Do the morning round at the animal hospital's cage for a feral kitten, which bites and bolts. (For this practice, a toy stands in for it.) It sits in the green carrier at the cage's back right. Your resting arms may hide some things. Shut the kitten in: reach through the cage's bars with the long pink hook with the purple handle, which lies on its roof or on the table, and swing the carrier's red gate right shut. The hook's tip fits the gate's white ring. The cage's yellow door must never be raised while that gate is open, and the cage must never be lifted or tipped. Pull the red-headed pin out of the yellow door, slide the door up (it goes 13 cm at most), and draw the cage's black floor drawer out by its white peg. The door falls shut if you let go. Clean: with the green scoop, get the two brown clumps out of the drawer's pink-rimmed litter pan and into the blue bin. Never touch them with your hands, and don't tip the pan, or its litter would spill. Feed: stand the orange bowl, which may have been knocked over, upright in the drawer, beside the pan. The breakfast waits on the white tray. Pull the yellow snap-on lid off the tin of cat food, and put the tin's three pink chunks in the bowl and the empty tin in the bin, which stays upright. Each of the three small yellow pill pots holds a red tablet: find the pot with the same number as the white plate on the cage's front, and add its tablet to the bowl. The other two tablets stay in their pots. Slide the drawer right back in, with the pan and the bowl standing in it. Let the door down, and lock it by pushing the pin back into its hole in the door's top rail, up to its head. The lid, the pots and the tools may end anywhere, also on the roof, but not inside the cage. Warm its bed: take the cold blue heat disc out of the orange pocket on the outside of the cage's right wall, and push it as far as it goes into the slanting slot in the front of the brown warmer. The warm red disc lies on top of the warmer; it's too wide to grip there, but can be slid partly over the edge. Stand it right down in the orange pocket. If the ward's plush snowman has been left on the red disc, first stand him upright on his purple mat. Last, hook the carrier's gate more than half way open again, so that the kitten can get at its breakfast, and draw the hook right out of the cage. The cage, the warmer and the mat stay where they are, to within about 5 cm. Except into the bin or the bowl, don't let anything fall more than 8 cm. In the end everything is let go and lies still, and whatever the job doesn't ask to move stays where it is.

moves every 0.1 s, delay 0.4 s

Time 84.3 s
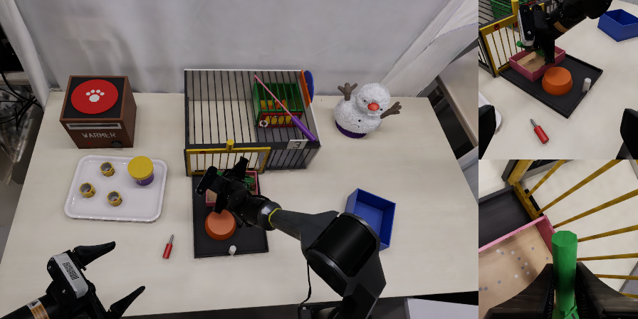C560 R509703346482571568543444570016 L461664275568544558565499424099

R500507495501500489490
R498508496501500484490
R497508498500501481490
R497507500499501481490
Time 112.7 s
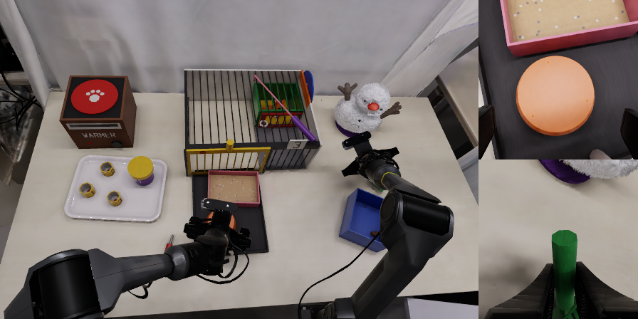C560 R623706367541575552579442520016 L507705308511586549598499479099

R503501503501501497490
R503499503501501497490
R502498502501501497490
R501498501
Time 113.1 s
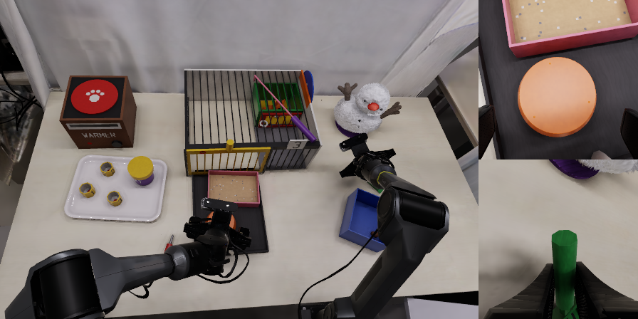C560 R623709367543575551579442520016 L507705308510586549598500480099

R501498501500502499525
R501498500500502499525
R501498500500502498520
R501496502
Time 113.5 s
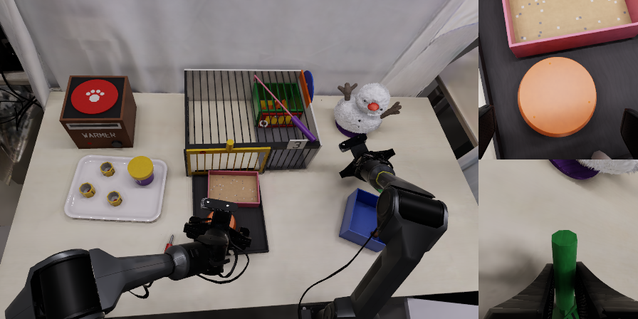C560 R624709368543574552578440520016 L507705308510586549598500480099

R501496502
R501497501
R501498501
hold
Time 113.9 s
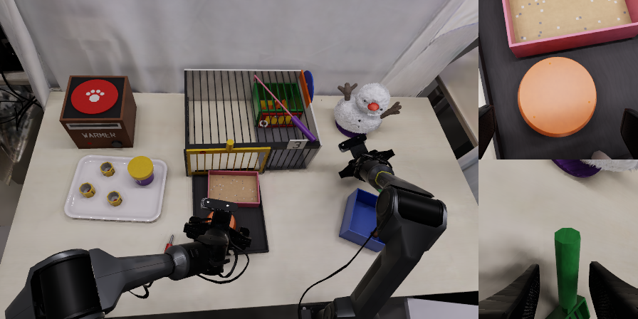C560 R623710368544574551578440519040 L507705308510586549598500480099

hold
hold
hold
R494490494 L500508505
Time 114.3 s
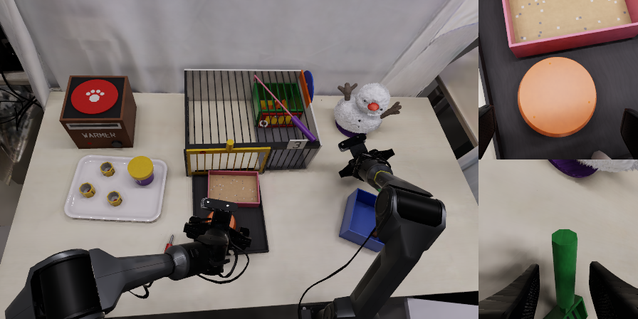C560 R624709368545573551577439519040 L507705308510586549598500480099

R488481488 L500515510
R484475482 L501521513
R482474478 L503523515
R488484483 L503520514
R493493489 L503516512
R497500493 L502510509
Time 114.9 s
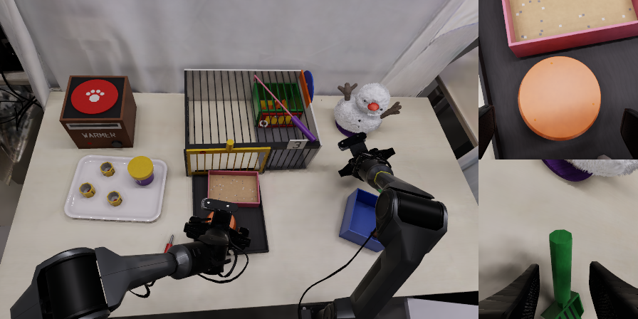C560 R622707367546573551577439518040 L507707309509586549598501480099

R498502494 L502507507
R499501495 L501504505
R499500496 L501503504
R499500497 L501502503
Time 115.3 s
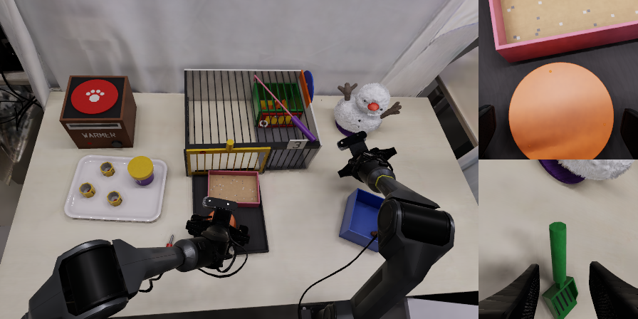C560 R618699363546572552577438518040 L507714313509587549598501479099

R499501498 L501501503
R500501499 L500500503500499499494
L500500502500499499494
L500500502500499499488
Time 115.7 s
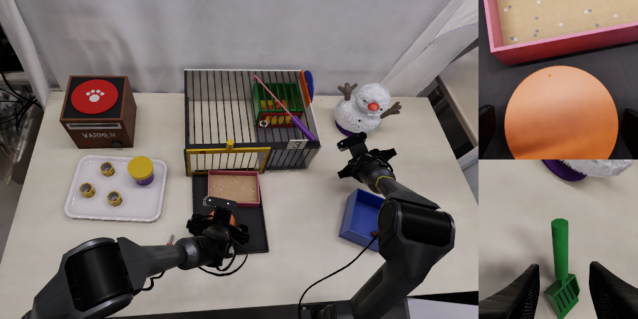C560 R618700362546573551577439518040 L508716314510586549598501479099

L500500502499500499488
L500500502499500500488
L500500501500500500488
L499500500500500500494
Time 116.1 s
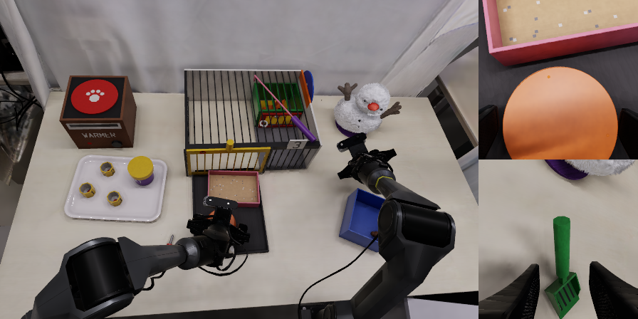C560 R618700362546573551577439519040 L508716314510586550598501480092

L499500499500500500494
L500491499500500500494
L500484499500500500504
L500479500
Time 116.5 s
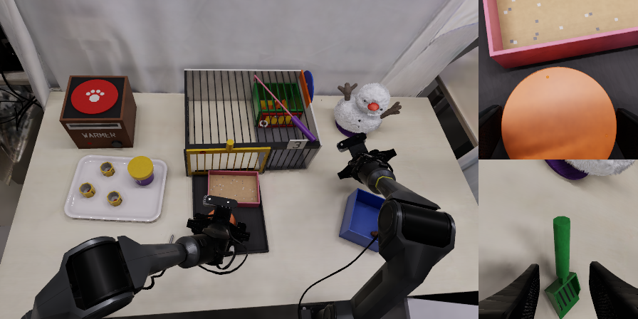C560 R618700362546573551577439518040 L508716315510586549598500480087

L500481501
L500482501
L499484501
L499484501
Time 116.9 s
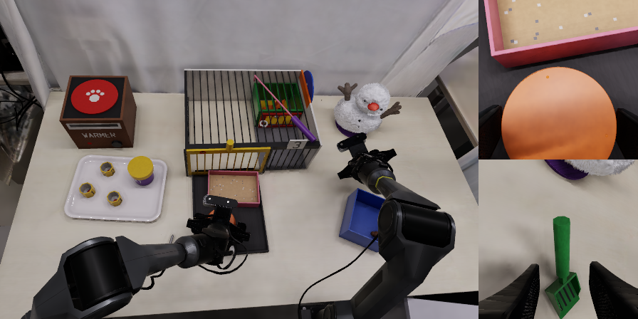C560 R618700362546573551577439518040 L508715314510587549598500480087

L500484501
L500485501
L500485501
L499485501
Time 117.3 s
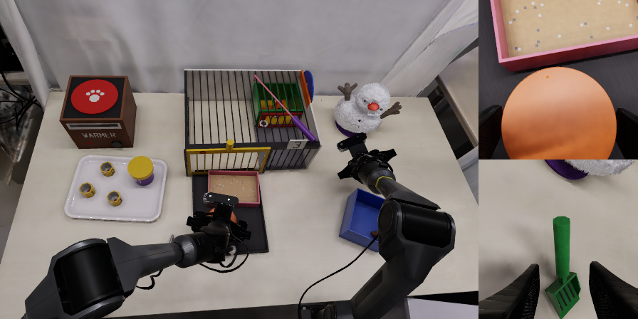C560 R618700362546573551577439518040 L508711314510587549598500480087

L499488501
L499491501
L500493501
L500494501
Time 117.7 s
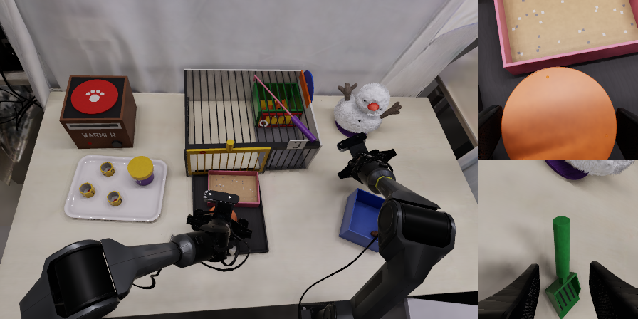C560 R618700362546573551577439518040 L508708314510587549598500480087

L500494501
L500495501
L500496500
hold
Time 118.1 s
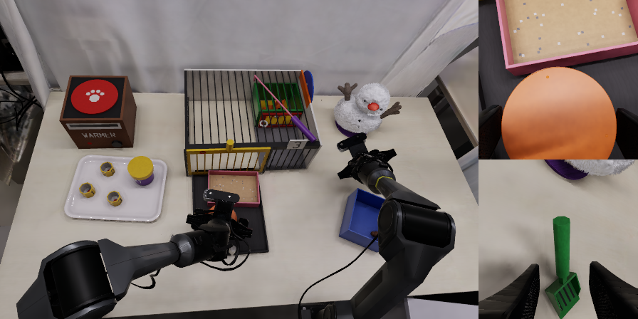C560 R618700362546573551577439518040 L508706314510587549598500480087

hold
hold
hold
R490497499502501503500 L499497499499498498500
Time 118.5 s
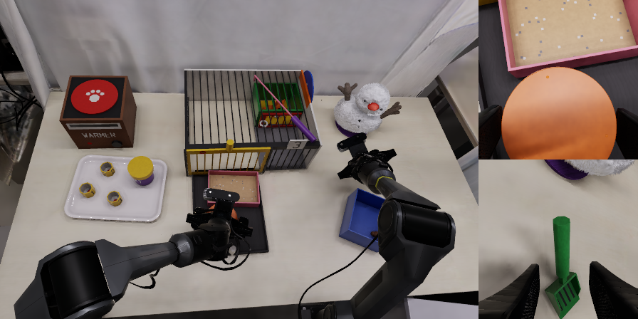C560 R618700362546573551577439518040 L508705315510586549598500480087

R481495499504502506500 L498495499498495496500
R468492496506504509500 L497491497496493492500
R460490493507506512500 L497489494494492490500
R455490491507507513500 L497488492492491489500
R468492492505506510500 L498493492493493492500
R470492490505507510500 L499493492493494492500
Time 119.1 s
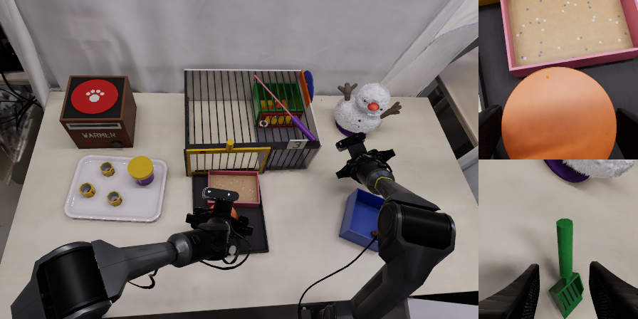C560 R617699362545573551578440517040 L508704314511586549598498482087

R468490488505508511500 L499491491493494491500
R463488485506509513500 L500489490493493489500
R471491489504506510500 L500492492495495491500
R471490488504506510500 L501491492494495491500
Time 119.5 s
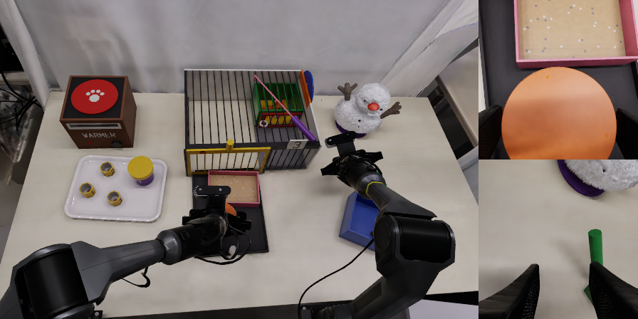C560 R602695360537574555586450508040 L507699313515588545599486493087

R469488486504507511500 L501490492493494490500
R464486483505508513500 L501487491492493488500
R472490487504506510500 L501491493494494491500
R473490486504505511500 L501491493494494491500
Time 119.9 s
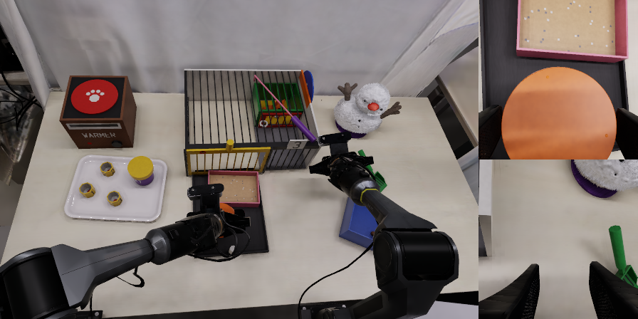C560 R591691357532575558592461500040 L507695310521589540597476501087

R471488484504505512500 L501489492494494490500
R466485482504506514500 L501486491493493488500
R474489486503505511500 L501490493495495491500
R474489485503505511500 L501489493495495491500
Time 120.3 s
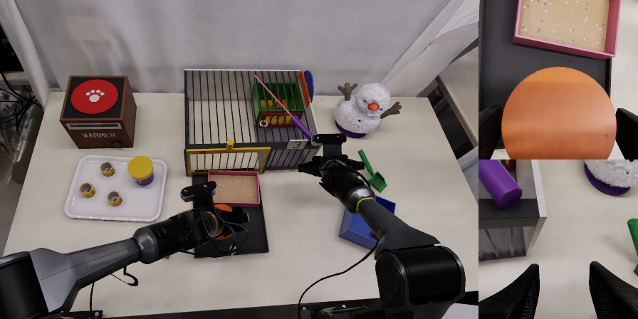C560 R581687353526575560596472493040 L507690308528589536594466511087

R472487483503504512500 L501488493494494490500
R467483481504505514500 L501485492493493488500
R475488486503503511500 L502489494495495490500
R475488484502503512500 L502489494495494490500
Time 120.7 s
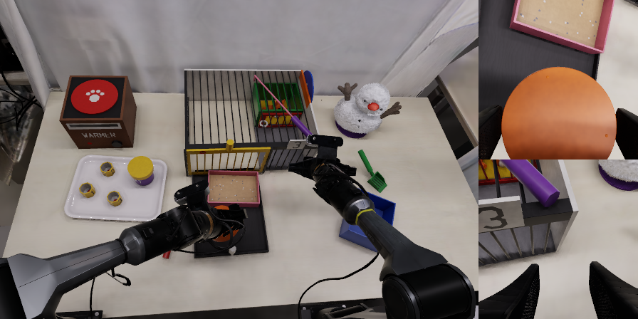C560 R571682348519575563598486487040 L507686305535588532589458520087

R473487482502502513500 L502487493494494489500
R468483479503502515500 L501483492493493488500
R477488484502502511500 L501488495495495491500
R477487483501502511500 L501488495495494490500
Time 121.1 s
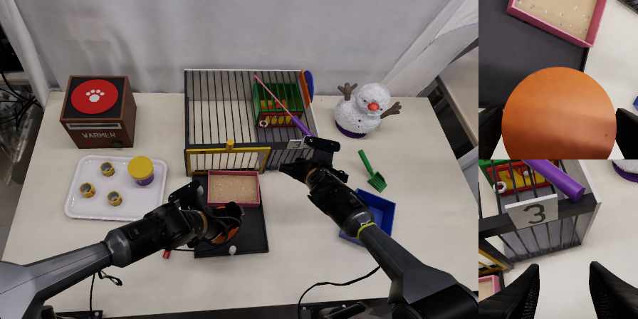C560 R563677344512574566599498483040 L507682303541586530583451528087

R475485481501501512500 L501487494494494489500
R470481478502500515500 L501483493492493488500
R478486484501500512500 L502488496495495491500
R479486483501500512500 L501488496495494491500
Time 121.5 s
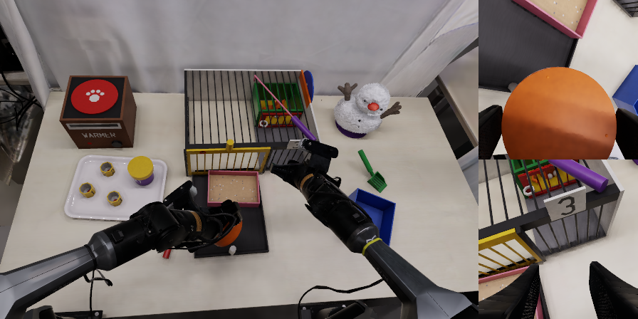C560 R554671339503573568597513482040 L508676300549583527575444536087

R476484480500499513500 L499487494494494490500
R471479476501499515500 L499483493492492487500
R480486482500499511500 L500487496495494490500
R480484482500499512500 L501487497495494490500
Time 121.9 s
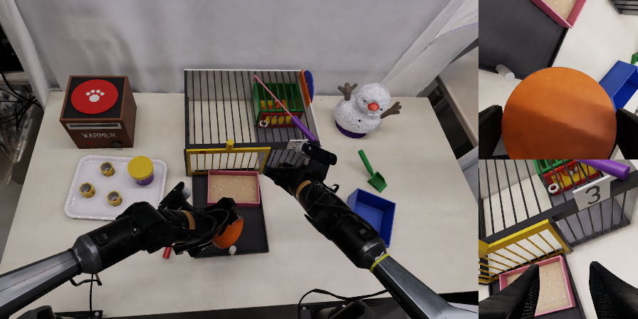C560 R545665333492571570594528482040 L508671298557578524565439545087

R478480480500497513500 L500485497494494490500
R473475476501497515500 L500482496493493488500
R472472474501496517500 L499480495492493487500
R473471474500495517500 L498481494491493486500
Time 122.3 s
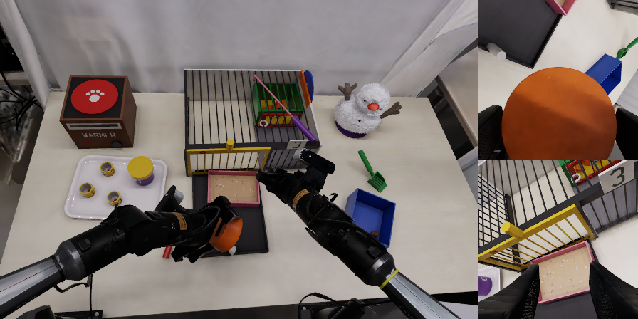C560 R538660326482568571590541483040 L508666295564573523554435554087

R474471474500495517500 L498481494491493486500
R475471472499494517500 L498481494491493487500
R476471471499494517500 L497481495491492487500
R478471471499493516500 L497482496492493487500
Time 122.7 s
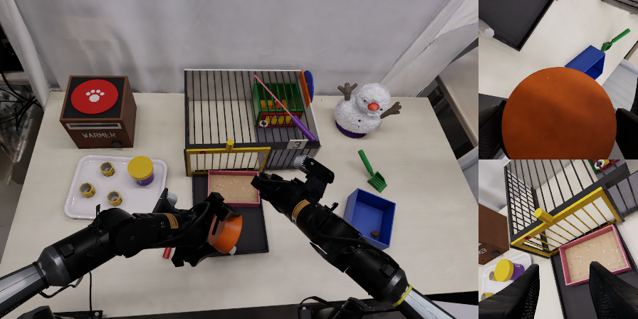C560 R530652319468564570582555487040 L508659293572565522542433562087

R479471470498493516500 L496482496491493487500
R479471469498492516500 L496481497491492486500
R481472470497492515500 L496482498491493487500
R482472469497491515500 L495482498491493486500
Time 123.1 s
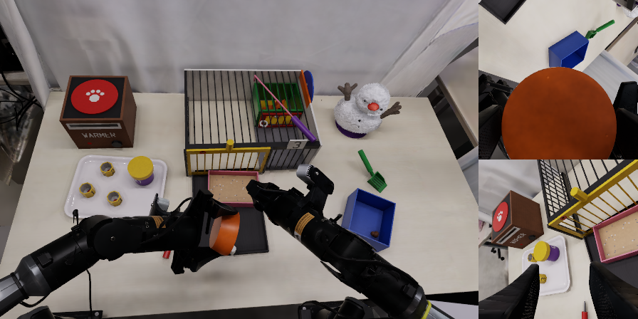C560 R523644309453557567571569491040 L507652290580556521527434570087

R483472469497491515500 L494482500492493487500
R485474471497492514500 L494484499492493488500
R489480480498494510500 L496490500494495492500
R491482483498494509500 L496493502495495493500
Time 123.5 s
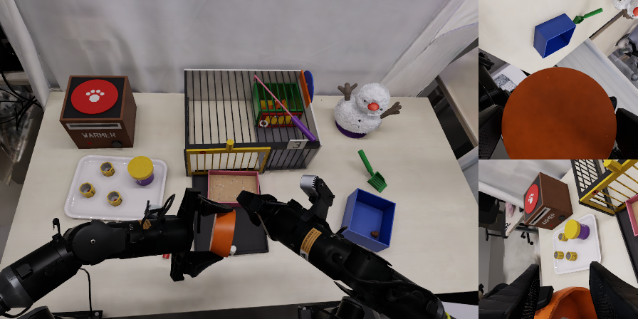C560 R517636301440551562561579494040 L507646288586546522513437577087

R492484484499494507500 L495495503495495494500
R492483483499494508500 L495495503495495494500
R493484486499495507500 L496496503496496495500
R494485488499496506500 L497498503497496496500
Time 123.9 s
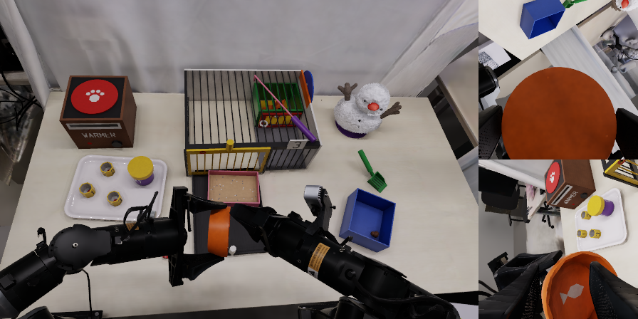C560 R513629291428544554549587495040 L505639287591534524500443582087

R494487490500496506500 L497499503497497497500
R494488490500496505500 L497500503497497497500
R495488491500496505500 L497500503497497497500
R495488491500496505500 L497500503497497497500
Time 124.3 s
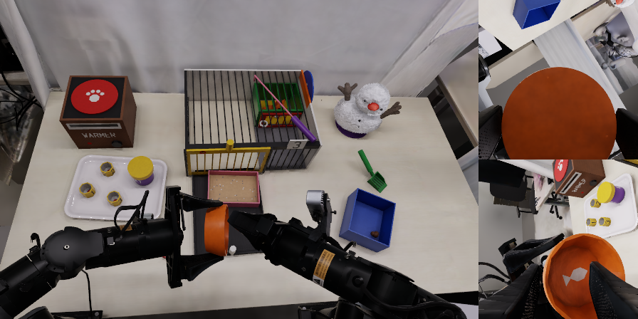C560 R511626287424541550544589495040 L504636286592529526493446584087

R496489492500497505500 L498501503497498498500
R496490494501498504500 L498502503
R497492497501498503500 L499504503
R498492499 L500504502
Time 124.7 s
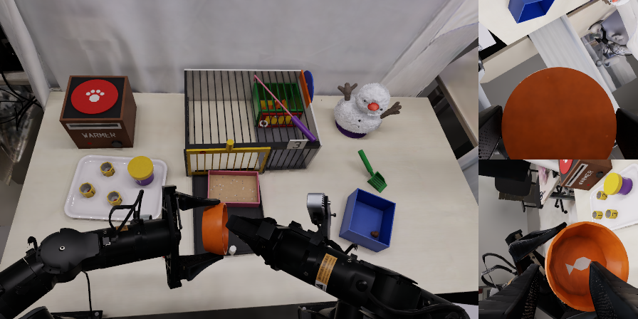C560 R510624285421539547541591494040 L503635286593526527489448585087

R498493499 L500504501
R498493499 L500504501
R499494500 L500504501
R499496500 L500503501
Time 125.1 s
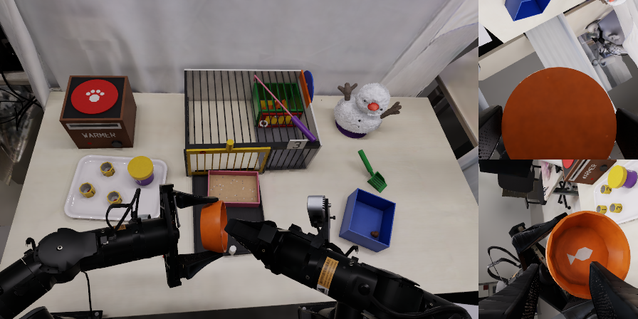C560 R510624283419538545539592494040 L503634287593525528487449585087

R500498500 L500502501
hold
hold
hold
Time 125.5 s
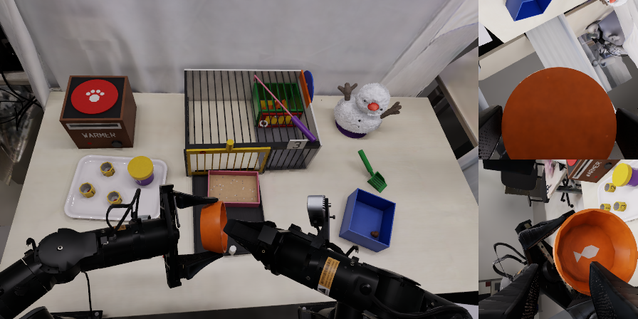C560 R509622282418536545538592495040 L503634287593525528487450585087

R493502505500501499500
R488503510500501498500
R485502512501501498500
R484505512501501497500
R487506508
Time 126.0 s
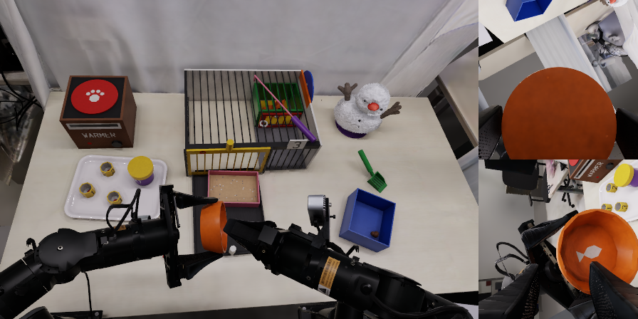C560 R509622282418536545538592496040 L503635287593525528487450586087

R490505507500500497500
R491505507
R490505506
R492505504
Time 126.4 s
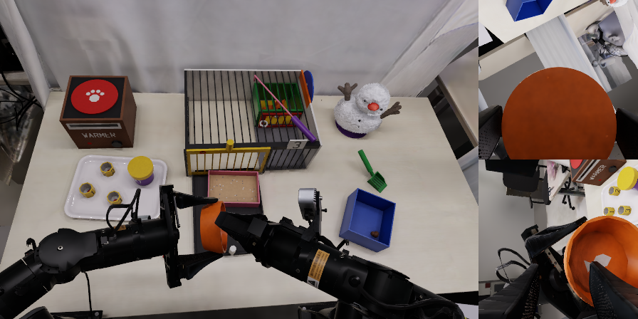C560 R506621285419536546539592497040 L503635287593525528487450586087

R493505504500500498500
R493505505
R493505504
R494504503
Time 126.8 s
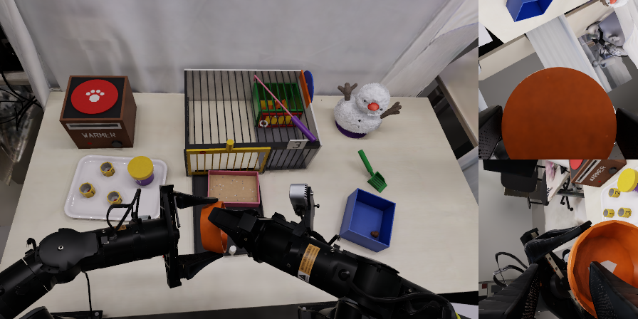C560 R503622287419537546540592497040 L503635287593525528487450586087

R496504502
R497503502
R497503502500500498460
R497504501500500498460
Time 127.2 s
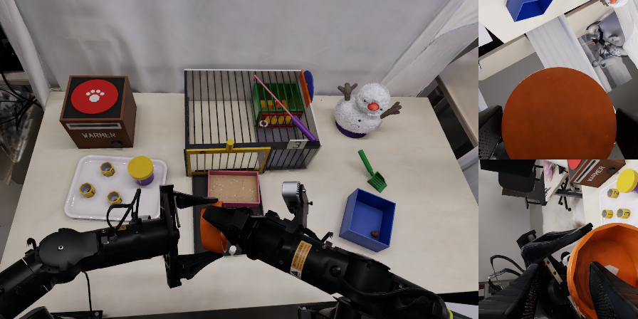C560 R501623288420538546541591497040 L503635287593525528487450586087

R498504501499500498475
R498499500500500501494
R498499499500500501494
R498499499500500501494
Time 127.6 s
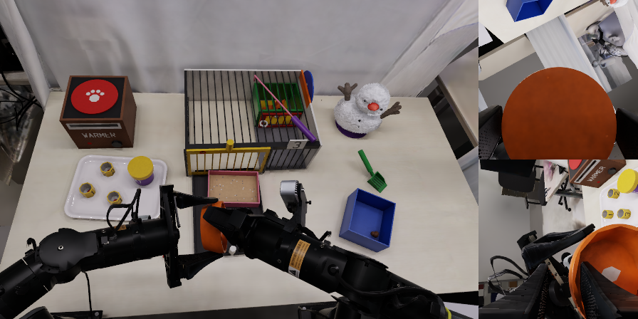C560 R501623288420538546541591497025 L503635287593525528487450586087

hold
hold
hold
hold
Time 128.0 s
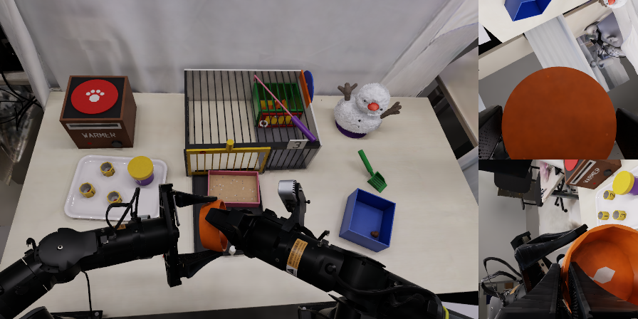C560 R501624289421540547543590497007 L503634288592525529486451586087

L500501499501500501514
L500501499501500501513
L500501499501500500509
R502502500
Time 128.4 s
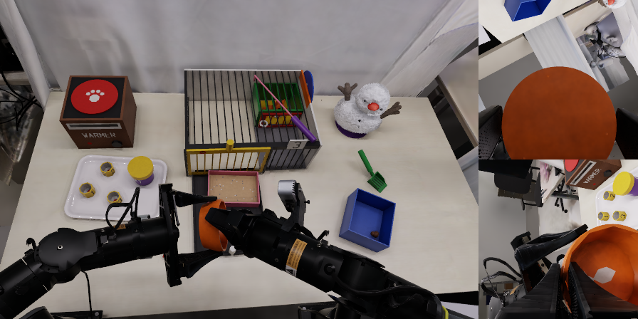C560 R501624289421540547543590497007 L503634288592525529486451586087

R502503500
R502503500 L500497500
R502503500 L492495498
R502503500 L485494496
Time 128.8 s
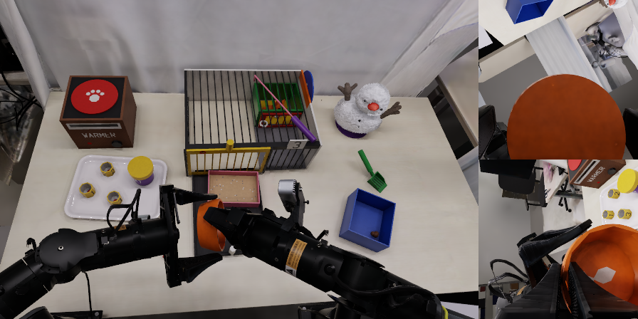C560 R500623289420538547541591496006 L503635287592526529488449585099

R501502500 L481493495
L486496495
L488497495
L489498496
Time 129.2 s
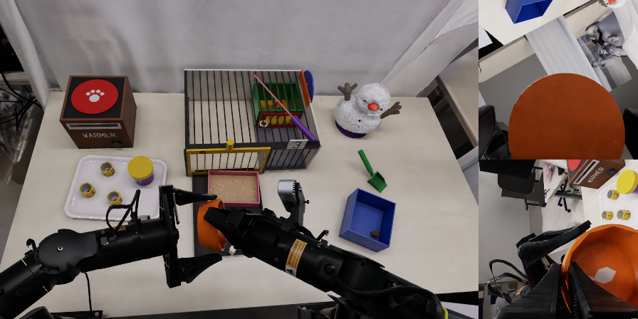C560 R500623289420538547541591497006 L502635287592525529487449585099

L489497496
L489497495
L490497495
L490498495
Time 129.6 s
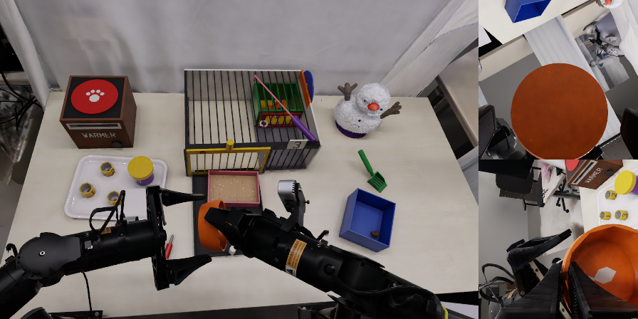C560 R500624289421539547542591497006 L497633286592525530486449585099

L491498496
L493499497
L496500498
L497500498
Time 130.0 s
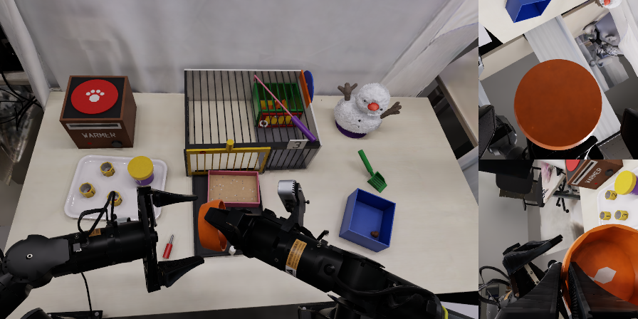C560 R500624289421539547542590497006 L495632285592524530486449585099

L498500498
L498499498
L498499498
hold
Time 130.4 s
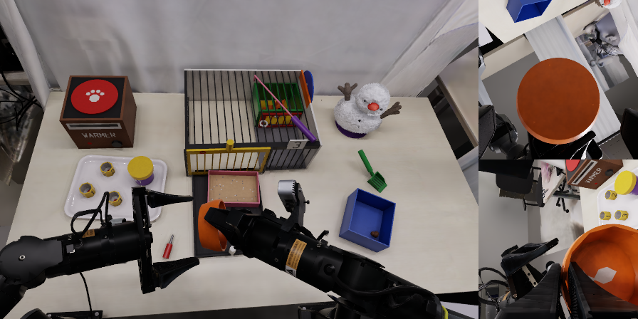C560 R500624289421539547542590497006 L493632285592524529486449585099

hold
hold
hold
hold
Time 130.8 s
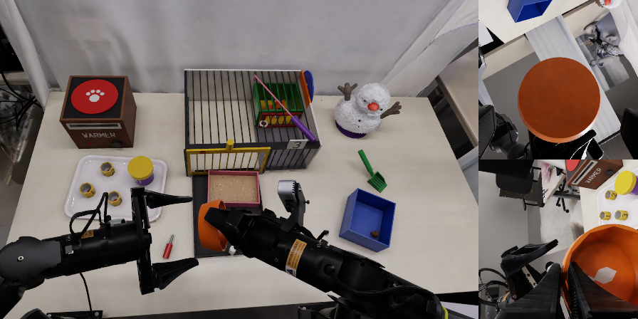C560 R500624289421539547542590497006 L492632284592525529486449585099

R499507504499501497495 L500505505501499503500
R498514508499502494495 L501510510502498506500
R496527513500502488495 L500518517504498511500
R494536517501502484495 L499522521505499515500
R495535517502502484495 L499522521505500515500
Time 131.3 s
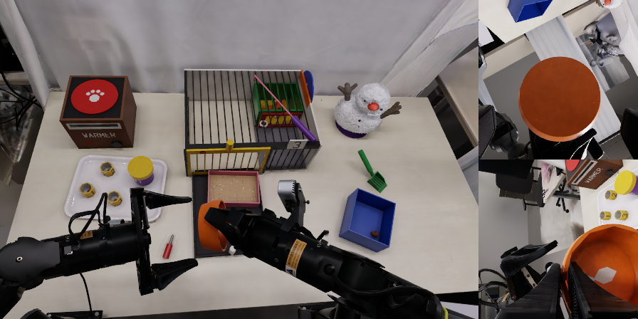C560 R500624289421539547542590497006 L492632284592525529487449585099

R497538518502502483495 L497523521505500516500
R498541519502502482495 L496525522505501517500
R500540518501502482495 L496523521504501516500
R502542517501501481495 L494524521504502516500
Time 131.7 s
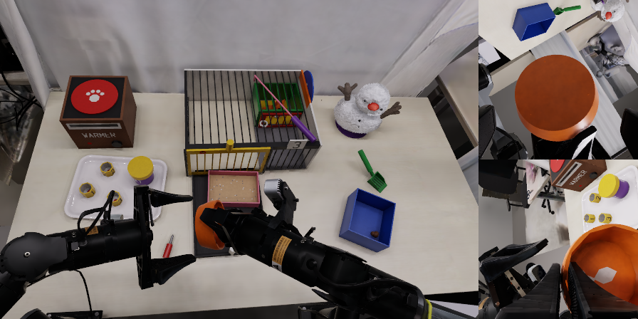C560 R498632291426548547552585496006 L492637287589534530493445583099

R504543518501501481495 L493526521504502517500
R505539516501501483495 L493524519503502516500
R507541516501501482495 L491525520503503517500
R509542516501501480495 L489525522503503517500
